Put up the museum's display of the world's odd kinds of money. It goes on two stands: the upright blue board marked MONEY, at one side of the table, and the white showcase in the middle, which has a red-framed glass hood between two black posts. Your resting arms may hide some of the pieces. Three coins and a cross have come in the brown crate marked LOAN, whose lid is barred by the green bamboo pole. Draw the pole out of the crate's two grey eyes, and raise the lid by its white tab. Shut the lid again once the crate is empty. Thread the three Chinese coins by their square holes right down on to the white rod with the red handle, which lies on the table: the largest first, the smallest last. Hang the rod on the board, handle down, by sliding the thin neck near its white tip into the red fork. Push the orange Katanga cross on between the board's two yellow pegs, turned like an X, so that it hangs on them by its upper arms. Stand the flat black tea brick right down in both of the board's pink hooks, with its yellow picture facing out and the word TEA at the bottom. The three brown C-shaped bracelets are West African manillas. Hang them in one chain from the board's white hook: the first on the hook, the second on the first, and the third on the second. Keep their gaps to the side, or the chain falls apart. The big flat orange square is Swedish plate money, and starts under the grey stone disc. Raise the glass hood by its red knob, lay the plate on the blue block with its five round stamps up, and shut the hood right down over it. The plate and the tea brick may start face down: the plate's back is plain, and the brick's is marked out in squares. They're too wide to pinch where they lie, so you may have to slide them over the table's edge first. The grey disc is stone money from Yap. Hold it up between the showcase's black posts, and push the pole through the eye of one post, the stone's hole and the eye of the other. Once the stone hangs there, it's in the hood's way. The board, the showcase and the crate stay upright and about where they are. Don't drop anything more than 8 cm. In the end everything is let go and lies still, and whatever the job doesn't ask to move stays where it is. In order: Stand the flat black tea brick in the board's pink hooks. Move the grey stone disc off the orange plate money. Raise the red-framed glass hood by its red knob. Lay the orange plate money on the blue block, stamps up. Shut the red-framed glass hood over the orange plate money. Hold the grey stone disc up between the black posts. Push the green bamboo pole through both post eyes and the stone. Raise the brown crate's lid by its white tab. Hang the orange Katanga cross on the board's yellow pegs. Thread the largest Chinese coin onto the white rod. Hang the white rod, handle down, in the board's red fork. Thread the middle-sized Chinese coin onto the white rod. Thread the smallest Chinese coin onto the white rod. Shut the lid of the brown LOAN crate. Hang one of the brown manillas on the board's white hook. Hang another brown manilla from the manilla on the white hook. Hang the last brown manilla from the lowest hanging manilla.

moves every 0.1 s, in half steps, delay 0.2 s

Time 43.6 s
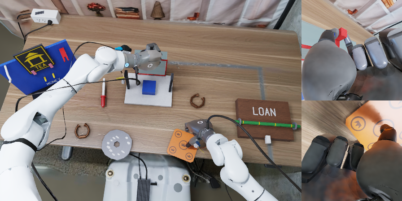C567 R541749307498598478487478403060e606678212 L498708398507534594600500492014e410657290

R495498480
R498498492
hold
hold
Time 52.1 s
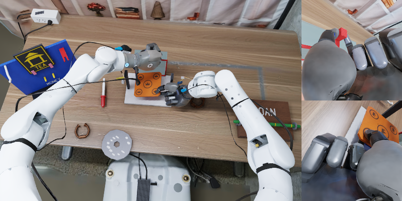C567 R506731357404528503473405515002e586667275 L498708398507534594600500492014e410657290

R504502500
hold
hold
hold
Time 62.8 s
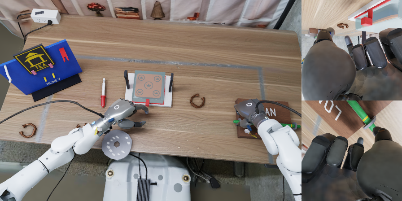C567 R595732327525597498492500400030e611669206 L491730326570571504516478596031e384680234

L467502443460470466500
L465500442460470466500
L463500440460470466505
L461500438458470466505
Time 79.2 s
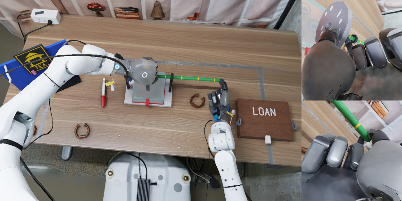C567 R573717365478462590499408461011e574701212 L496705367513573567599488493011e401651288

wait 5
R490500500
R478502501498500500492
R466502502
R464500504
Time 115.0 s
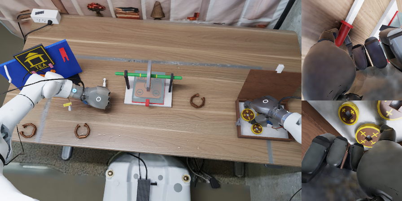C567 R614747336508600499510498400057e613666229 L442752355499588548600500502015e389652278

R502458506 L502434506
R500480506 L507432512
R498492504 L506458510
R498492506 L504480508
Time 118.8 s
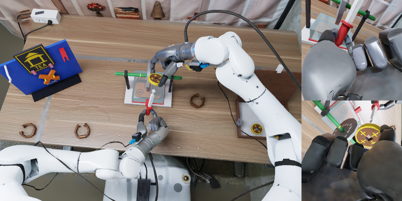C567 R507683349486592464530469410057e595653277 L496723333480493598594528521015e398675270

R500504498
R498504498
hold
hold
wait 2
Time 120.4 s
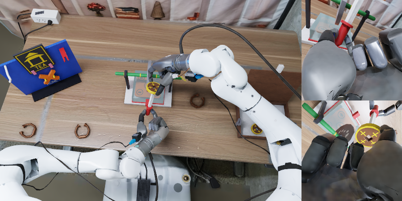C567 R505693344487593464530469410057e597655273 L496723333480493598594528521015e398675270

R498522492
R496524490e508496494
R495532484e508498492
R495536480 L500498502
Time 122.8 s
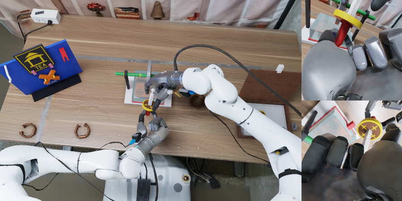C567 R503701340488592463529468410077e599657271 L496723332480493598594528521015e398675270

R518434543510514492500
R518460545517530485500
R519486525515542485500
R521500513514548489500e502492502
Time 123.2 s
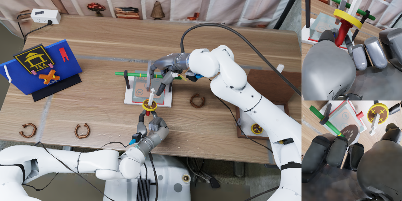C567 R508690349489595471517473405077e598652274 L496723332480493598594528521015e398675270

R530504501510550502496e509504488
R540504496509552512500
R566508489503552522500
R579510482501548528500
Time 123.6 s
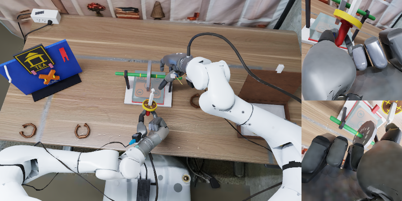C567 R515690352481597484480480404076e600653271 L496723332480493598594528521015e398675270

R607518477501546526496
R619526471499542524500
R625536466499536518500
R627538466499532512500
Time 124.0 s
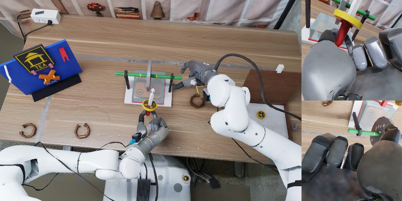C567 R534692348460591494455475414072e606662255 L496723332480493598594528521015e398675270

R624546462498526504500
R622552462498524498500
R620558460496522494500
R618562461496522490500
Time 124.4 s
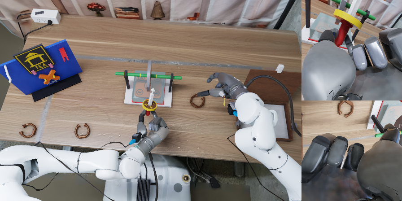C567 R558700342456590503441473424072e611668233 L496723332480493598594528521015e398675270

R618566461497522486500
R612568461495520486500
R608572457493520484495
R610572457495520480495
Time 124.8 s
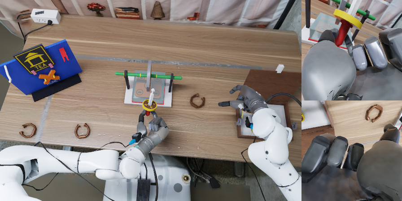C567 R581712336464593507429478433072e612670217 L496723332480493598594528521015e398675270

R604576455495520480500
R602578453493520478500
R598580451493520476500
R596582450493522474500
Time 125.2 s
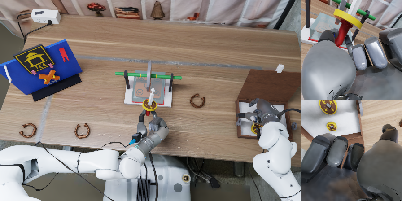C567 R602725328480597509418488445066e611670208 L496723332480493598594528521015e398675270

R574572453491520480496
R554556461493514484500
R527530481498506492500
R508514492
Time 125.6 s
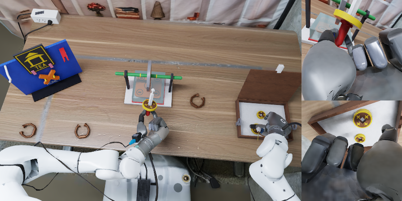C567 R619737320496600507410500456062e609672204 L496723332480493598594528521015e398675270

hold
hold
hold
R500516498
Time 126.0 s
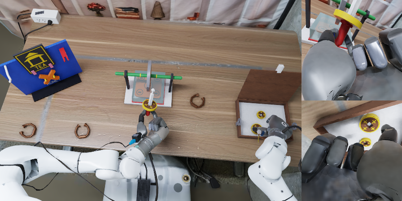C567 R620739319497600507410500457062e608673204 L496723332480493598594528521015e398675270

R500530498
R498544498
R500548500
R498538500
R500526500
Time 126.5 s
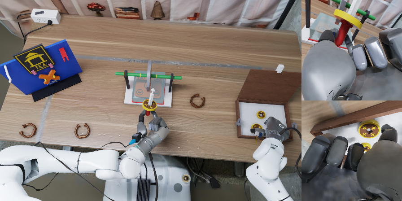C567 R620747319497600507410500457062e607676203 L496723332480493598594528521015e398675270

R500508502500502498489
R500502500500502498489
R500504498498500500460
R502504498498500500460
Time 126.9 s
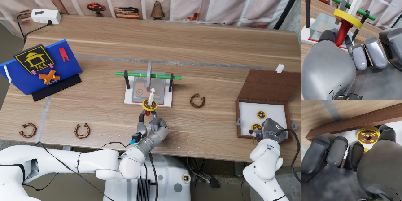C567 R619749320497600507410501457050e605678204 L496723332480493598594528521015e398675270

R502504498498500500460e492508496
R500504496500502502460e492510496
R500504496500502502460
R500502496
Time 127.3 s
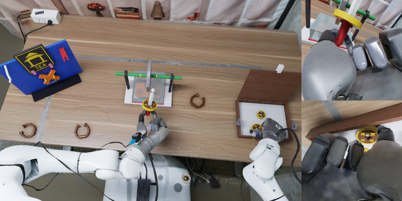C567 R620749320497600507410501457046e605678204 L496723332480493598594528521015e398675270

R500502496
R500502498
R498476498
R498450498
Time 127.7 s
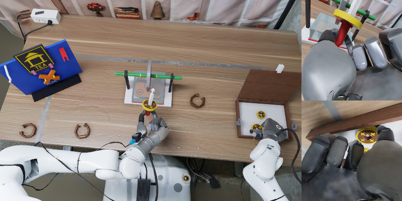C567 R620749320497600507410500457046e605677204 L496723332480493598594528521015e398675270

R502434506
R505430512
R502456510
R502478510
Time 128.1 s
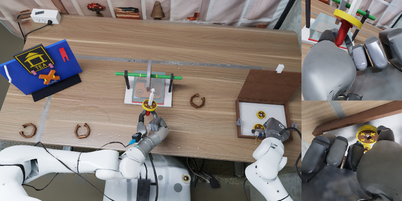C567 R619741318496600505409499458046e607675204 L496723332480493598594528521015e398675270

R502490506
R502490506
R502490508
R502490508
R502490506
R500492506
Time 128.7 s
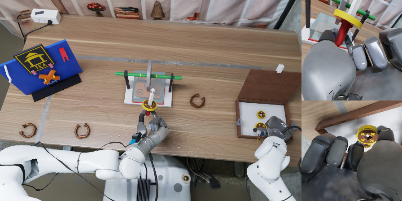C567 R619739318497600505409499458046e608673204 L496723332480493598594528521015e398675270

R500496504
hold
hold
hold
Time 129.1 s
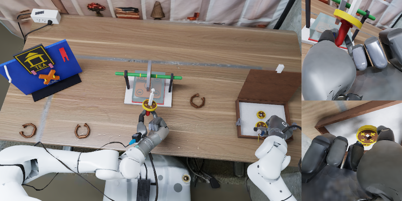C567 R619738319497600506409500458046e609672204 L496723332480493598594528521015e398675270

R474488507498490502490
R451478512496482506490
R419462522496472510490
R399452525496466510490
R389444529496462510490
R389444529495462512490
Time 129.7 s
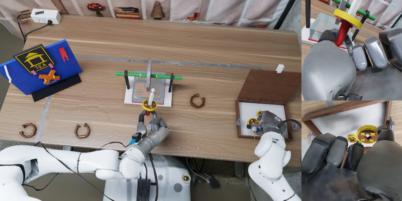C567 R604732323490600502419493442046e612668207 L496723332480493598594528521015e398675270

R393440533495462512490
R393438535497462512490
R393440535496462510490
R389444533496462510490
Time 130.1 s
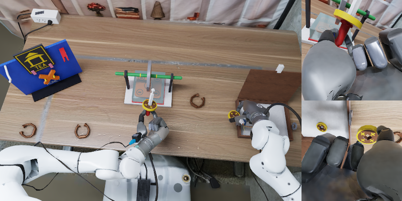C567 R582721328482598494439484423046e615663215 L496723332480493598594528521015e398675270

R389442533497462512490e497500568
R391442535497462512490e492508576
R392442537497464512490
R390440537497464512490
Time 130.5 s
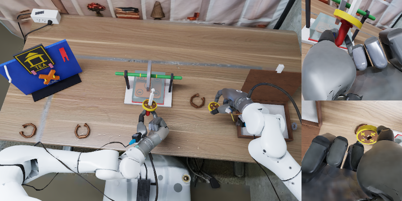C567 R559711334477596484464476410046e615661228 L496723332480493598594528521015e398675270

R388440537497462514490
R388440537495462514490
R387442535495462512490
R386440535497462512490
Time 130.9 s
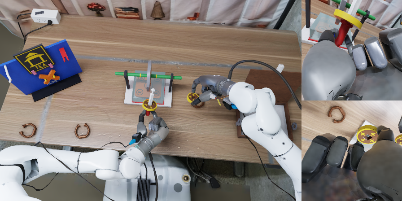C567 R537700340474593473491470405046e610663246 L496723332480493598594528521015e398675270

R386440535497462512490
R387442535495464512490e445466605
R409454528494470510490e456456584
R433464525496476506490
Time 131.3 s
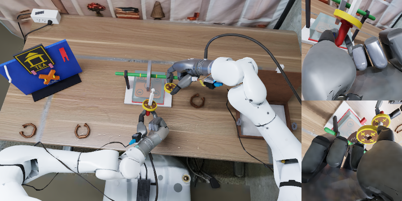C567 R513689345474589462520467408046e600663265 L496723332480493598594528521015e398675270

R465482516498488504490
R486494505
hold
hold
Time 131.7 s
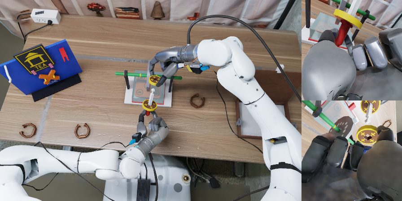C567 R505684349476588459530467411046e594659275 L496723332480493598594528521015e398675270

hold
R496518494
R496532490496500500490
R495544484494500498490
R493544486494500498490e510496494
R496528490e510490498
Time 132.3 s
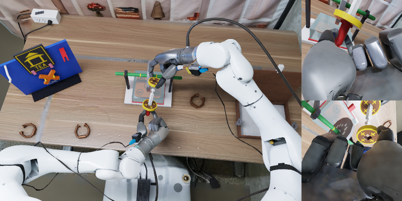C567 R504689348476587458530466411046e594659274 L496723332480493598594528521015e398675270

R502510496
R500504498
R498512494
R496518490
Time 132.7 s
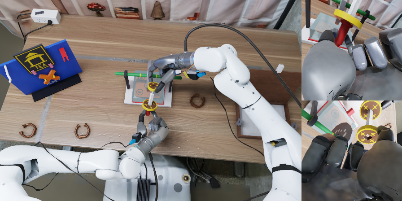C567 R504693347476587456530464412046e595659273 L496723332480493598594528521015e398675270

R495520488
R495520488e510496494
R498522490e510496494
R497526486
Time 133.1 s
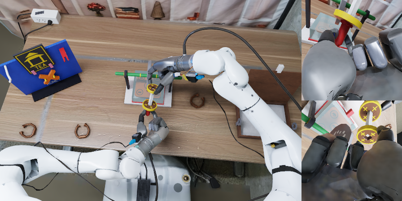C567 R503696345475587457530464412046e596660272 L496723332480493598594528521015e398675270

R495526484
R493532482
R493534482
R493538480
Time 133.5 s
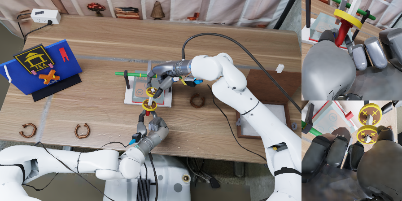C567 R502701343476587457530464412046e597661270 L496723332480493598594528521015e398675270

R493542478
R493544476
R493544474
R495528482
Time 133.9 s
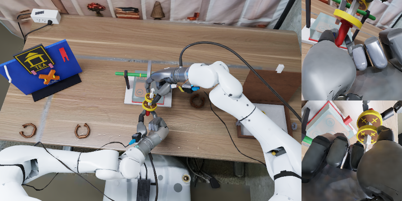C567 R501708340476587457530464412046e597664268 L496723332480493598594528521015e398675270

R498512490
hold
hold
R500502498500500500528
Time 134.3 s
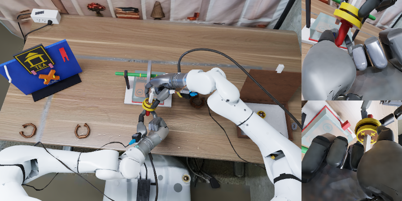C567 R500711338476587456530464412046e598665266 L496723332480493598594528521015e398675270

R500500500500500500528
R500500500500500500521
hold
R502482510
R507464518
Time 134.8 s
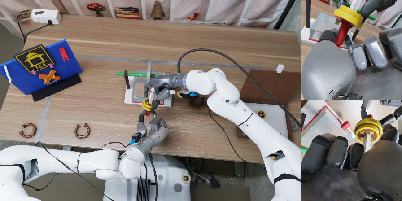C567 R500711337476587456530464412067e597665267 L496723332480493598594528521015e398675270

R512434536
R516416545
R518406549
R518406549
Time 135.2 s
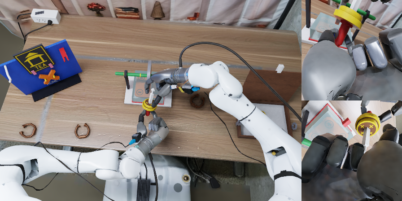C567 R502702341477586455531463412067e597661269 L496723332480493598594528521015e398675270

R559432523507490516500
R602456495511478530500
R637492484513480529500
R637506478517480525500e547492442
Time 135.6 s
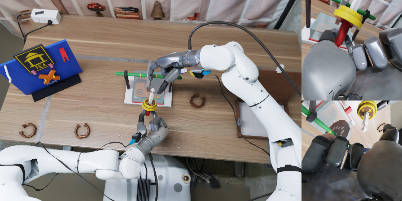C567 R512687344471586457543471414067e600656269 L496723332480493598594528521015e398675270

R633520476525484517494e540490448
R633532478531486511494
R627544478532490503500
R623550484534496498500
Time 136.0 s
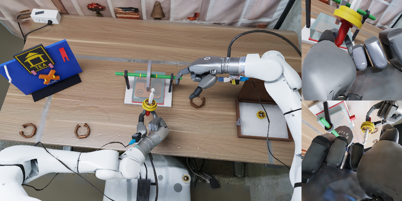C567 R541691338466589470559496419064e609656257 L496723332480493598594528521015e398675270

R622558488532504491500
R620564492529510485500
R618564497523516481500
R616562499517522479500
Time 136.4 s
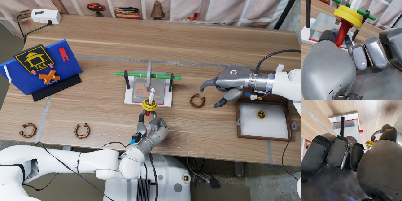C567 R562701336472595490559509420063e612656250 L496723332480493598594528521015e398675270

R614562501513526479495
R612562501509528482495
R612564501503532484500
R612566501501536484500
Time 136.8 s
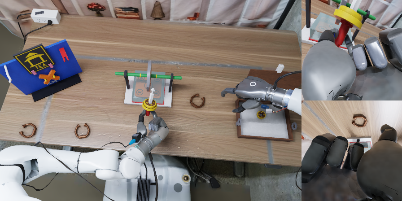C567 R585714337486599504546510412058e615657239 L496723332480493598594528521015e398675270

R614568499499540482500
R610568497495540484500
R608568495493542486496
R610566495493546486500e492530466
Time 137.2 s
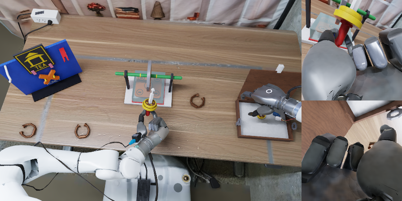C567 R608727338500600505521505402058e616659230 L496723332480493598594528521015e398675270

R590554492493538488500e489532472
R566538493496530494500
R534514500498516498500
R510504500
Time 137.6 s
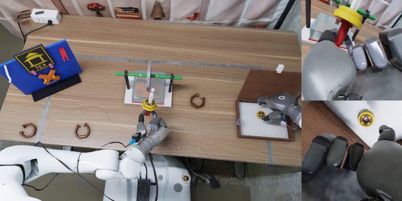C567 R627739337508600500494500400054e616662225 L496723332480493598594528521015e398675270

hold
hold
R500514502
R500530502
R498544498
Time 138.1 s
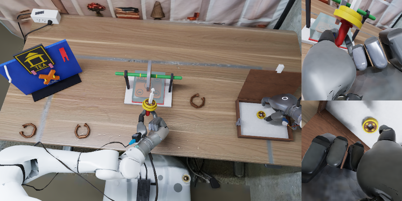C567 R629740338509600499492500400054e615663225 L496723332480493598594528521015e398675270

R498548500
R498538500
R498526500
R500510502502500500486
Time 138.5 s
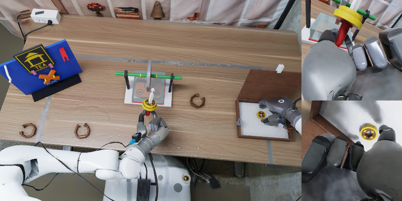C567 R628748337509600499492499400054e614666227 L496723332480493598594528521015e398675270

R500504500500500500486
R500504498500500500460
R500504498500500500463
R500504498500500500469
